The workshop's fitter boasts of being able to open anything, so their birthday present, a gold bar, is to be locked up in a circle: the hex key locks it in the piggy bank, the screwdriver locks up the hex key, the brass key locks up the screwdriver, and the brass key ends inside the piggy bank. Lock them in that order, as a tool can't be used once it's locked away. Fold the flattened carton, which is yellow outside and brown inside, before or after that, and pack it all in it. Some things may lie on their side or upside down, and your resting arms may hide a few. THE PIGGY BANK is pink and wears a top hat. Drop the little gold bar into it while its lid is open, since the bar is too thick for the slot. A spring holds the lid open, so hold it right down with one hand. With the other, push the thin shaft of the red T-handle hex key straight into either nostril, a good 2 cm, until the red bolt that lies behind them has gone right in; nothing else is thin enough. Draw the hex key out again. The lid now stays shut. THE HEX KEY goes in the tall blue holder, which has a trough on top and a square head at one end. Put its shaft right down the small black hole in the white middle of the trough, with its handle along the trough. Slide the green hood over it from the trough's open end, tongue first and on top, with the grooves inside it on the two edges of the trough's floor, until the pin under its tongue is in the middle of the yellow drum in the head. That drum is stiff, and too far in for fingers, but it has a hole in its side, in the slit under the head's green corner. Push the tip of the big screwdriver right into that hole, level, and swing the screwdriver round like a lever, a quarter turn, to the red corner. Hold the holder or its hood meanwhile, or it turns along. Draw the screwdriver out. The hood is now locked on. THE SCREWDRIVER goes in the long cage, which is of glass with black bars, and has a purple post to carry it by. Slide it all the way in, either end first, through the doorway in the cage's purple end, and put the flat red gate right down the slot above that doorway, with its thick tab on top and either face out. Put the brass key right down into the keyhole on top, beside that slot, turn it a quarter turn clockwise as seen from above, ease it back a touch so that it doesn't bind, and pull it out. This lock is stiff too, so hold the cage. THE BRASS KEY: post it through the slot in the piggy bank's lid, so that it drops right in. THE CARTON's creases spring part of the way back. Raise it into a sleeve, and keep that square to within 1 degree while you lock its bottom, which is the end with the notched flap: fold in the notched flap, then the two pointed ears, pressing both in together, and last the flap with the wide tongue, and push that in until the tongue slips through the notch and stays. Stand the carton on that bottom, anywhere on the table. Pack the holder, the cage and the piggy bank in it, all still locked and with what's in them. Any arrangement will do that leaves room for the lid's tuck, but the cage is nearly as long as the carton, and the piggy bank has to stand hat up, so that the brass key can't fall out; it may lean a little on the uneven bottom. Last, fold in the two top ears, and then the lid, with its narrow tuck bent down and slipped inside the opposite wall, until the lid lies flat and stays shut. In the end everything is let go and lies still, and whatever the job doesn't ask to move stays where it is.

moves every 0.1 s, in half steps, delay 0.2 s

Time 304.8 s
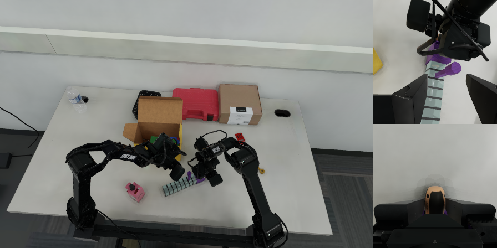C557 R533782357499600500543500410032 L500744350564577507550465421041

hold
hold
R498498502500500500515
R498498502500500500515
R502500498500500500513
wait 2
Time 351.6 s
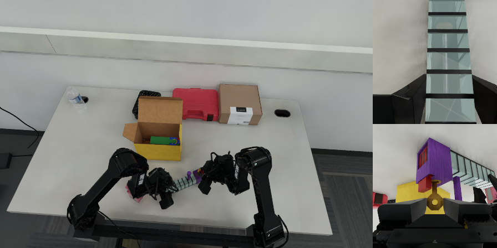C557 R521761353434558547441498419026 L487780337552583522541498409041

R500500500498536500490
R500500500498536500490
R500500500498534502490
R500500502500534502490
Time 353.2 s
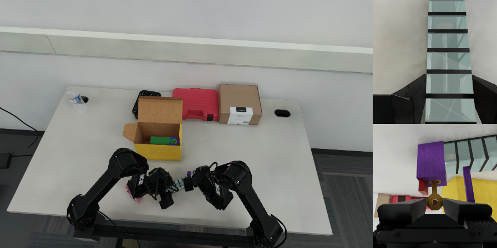C557 R522761353480558579403499476026 L487780337552583522541499409041

R498502500500506500490
R500500502498508502490
R500502502498508502490
R500502502498504502490
R500502502500498500490
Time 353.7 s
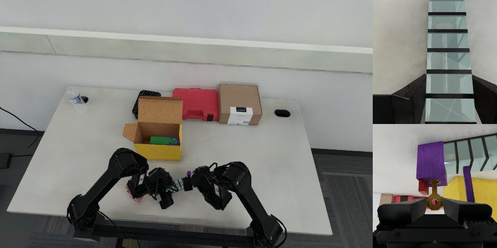C557 R522761353483558579402499480026 L487780337552583522541499409041

R502502502500488500490
R500500502500482500490
R500500500498480500490
R500500500500480500490
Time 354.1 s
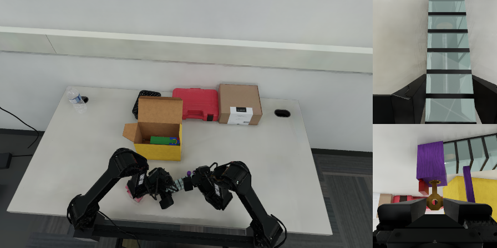C557 R522761353478558578403498475026 L487780337552583522542499409041

R500494500500484500490
R500490500500488500490
R500482500500494500490
R500472502
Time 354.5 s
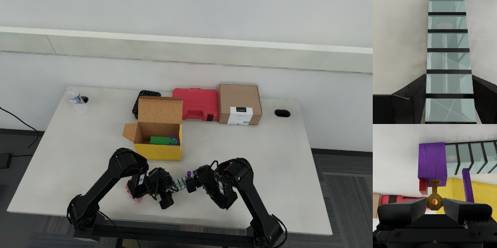C557 R522761353470559575407498464026 L487780336552583522541499409041

R500466502
R498464502
R498470502
R498476502
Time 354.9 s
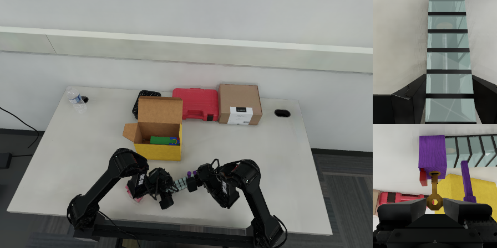C557 R522756353469559575407498463026 L487780336552583522541499409041

R500486500
R498494502
hold
R498496504
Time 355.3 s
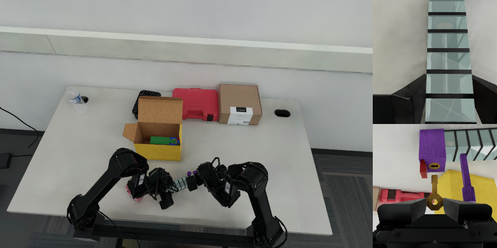C557 R522753352469559574407498463026 L487780336552583522541499409041

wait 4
R498496500
R498496500
hold
hold
hold
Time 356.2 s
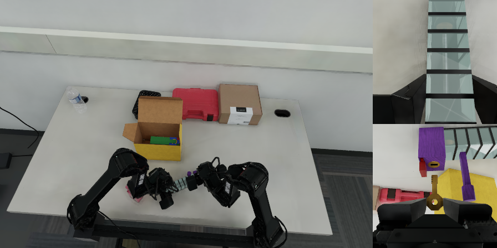C557 R522753353469559575407498463026 L487780336552583522541499409041

R505492492498502500490
R511482483498504500490
R523482460500510500490 L500500500500500500514
R532482443500516500490
R524486454500514500490
R524490454498514500490 L494492496500500500512
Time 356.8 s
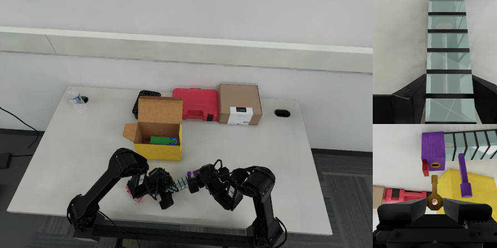C557 R525749346474559576405498469026 L487781336552583522541499409052

R532494443498516500490 L489484493500500500511
R528496450500514500490 L492486497500500500506
R519496466500510500490 L486470495500504502500
R514496475500508500490 L479452490500506502500
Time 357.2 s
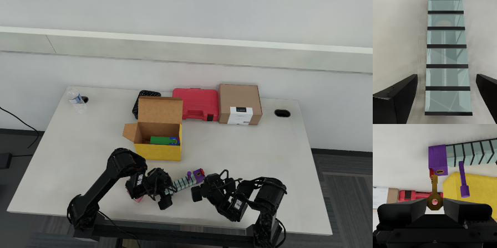C557 R531747336481560578402498478026 L485779335552583522541499409063

R509498483 L473438486503512508491
R502498496 L475434486505518512491
L485452493505514508494
L481452491505518510488
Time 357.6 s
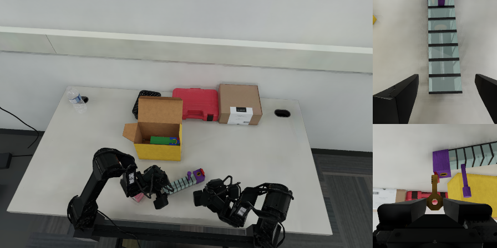C557 R533747333484559579402498482026 L480768333549585519534502406055

L479440488505524512489
L481448487505522512494
L489456493505524512500
L500452498505530514500
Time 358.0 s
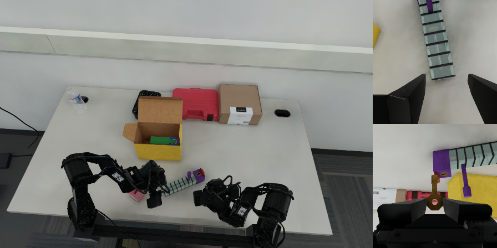C557 R533747333484559579402498482026 L476758331545588514520506402044

L517462509507536515500
L532478520505536516500
L546484526505536512500
L548490528503538514500
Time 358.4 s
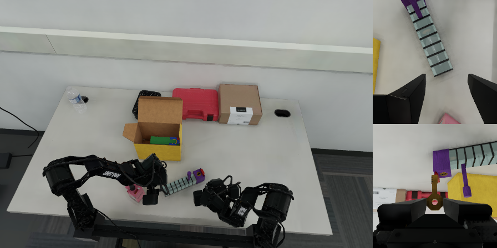C557 R533747333484559579402498482026 L479751333539592508497510401044

L548492528503538512500
L546492528503538510500
L542494525501538510500
L542494525501538510500
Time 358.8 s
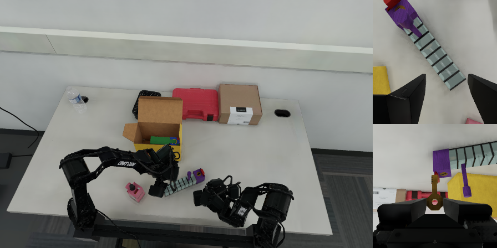C557 R533747333484559579402498481026 L488750338532595499470509405044

L540492525501538510500
L538494523499538508500
L538492523498538506500
L536494521498540506500
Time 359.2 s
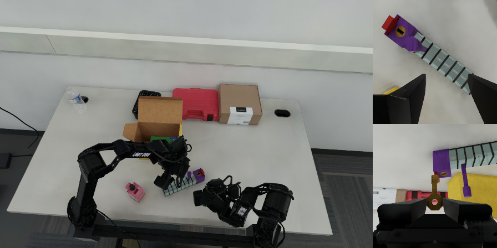C557 R533747333484559579402498481026 L496749343524597491446506416044

L532494520496538504500
L527496516496536504500
L517498511498524502500
L515498507498522500500
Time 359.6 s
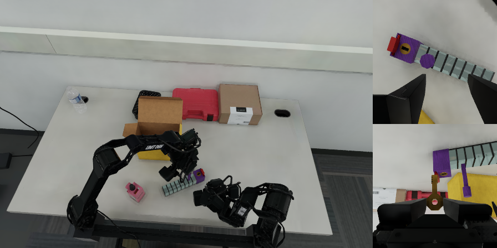C557 R533747333484559579402498481026 L502748346517597482426501433044

L515498509496520500500
L515496509496522500500
L508498505498516500500
L510498505498516500500
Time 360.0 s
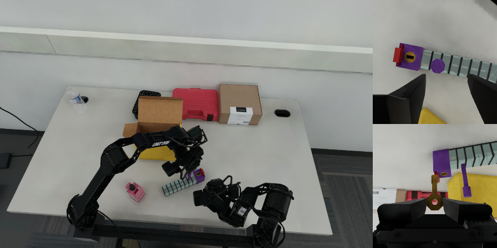C557 R533747333484559579402498481026 L505748348513596477416498446044

L510496505498518500500
L510496505496520500500
L508498503498516500500
L506498504498512498500
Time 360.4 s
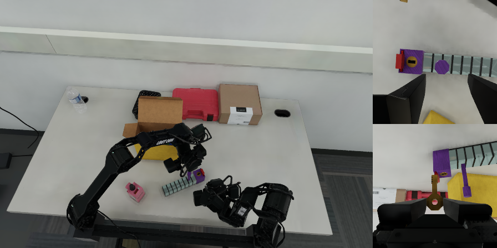C557 R533747333484559579402498481026 L507748348510596473411497455044

L504498502500506498500
hold
hold
hold
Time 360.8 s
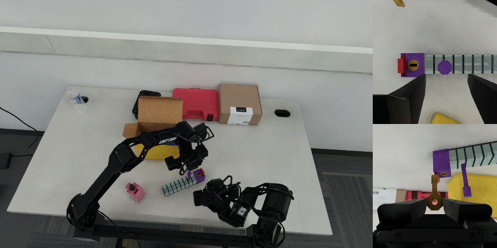C557 R533747333484559579402498481026 L508748349509595472408497460044

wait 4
L502512498
L504520496
L504528494
L504526494
L504520494
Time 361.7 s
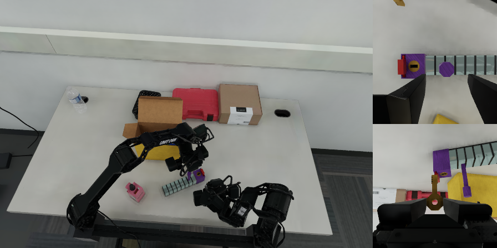C557 R533747333484559579402498481026 L508751348510596472408498460044

L504516494
L502514494
L502512496498500500500
L502512496
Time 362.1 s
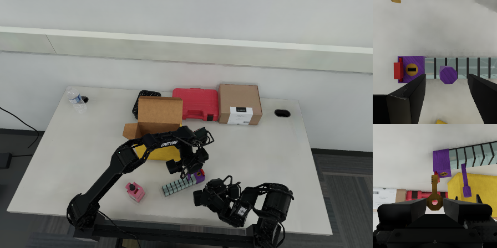C557 R533747333484559579402498481026 L509755347510596472408498460044

L500512498
L500508498
L500506498
L502504496
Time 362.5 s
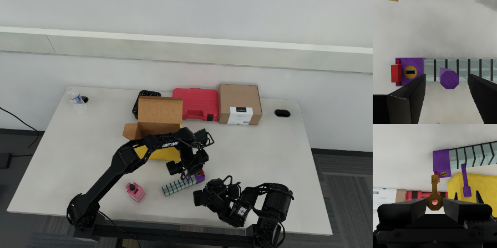C557 R533747333484559579402498481026 L509756347510595472408497460044

L500506498500500502460
L500502498500500500460
L500500500500500500469
L500500500500500500483
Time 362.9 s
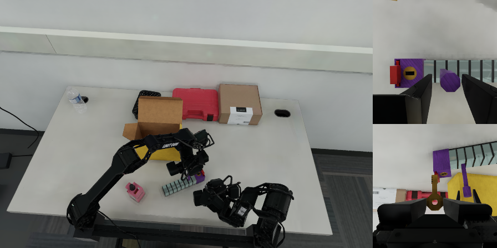C557 R533747333484559579402498481026 L509757346509595472408497460018

L500500500500500500483
L500502500500498500483
L500502500
L500500500
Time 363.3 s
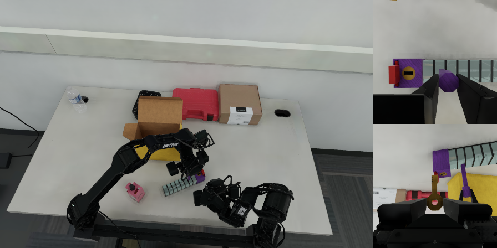C557 R533747333484559579402498481026 L509757346510595472409497460018

hold
hold
L492486499498498500490
L486474499498494500490
